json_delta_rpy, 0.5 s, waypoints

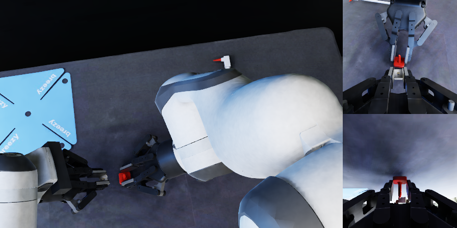R 418 20 32, 0 77 -64, -100 0 0, 23. L 411 84 62, 13 -70 -71, -98 -18 0, 16. Camera 144 -26 1000, 38 -6 -92, -15 -99 0

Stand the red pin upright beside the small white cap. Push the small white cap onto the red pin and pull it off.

{"right": {"position": {"x": -0.1, "y": 0.2, "z": -8.6}, "rotation": {"roll": -0.3, "pitch": -0.2, "yaw": 0.0}, "grip": 0.00}, "left": {"position": {"x": 0.0, "y": -0.1, "z": 0.1}, "grip": 0.01}}
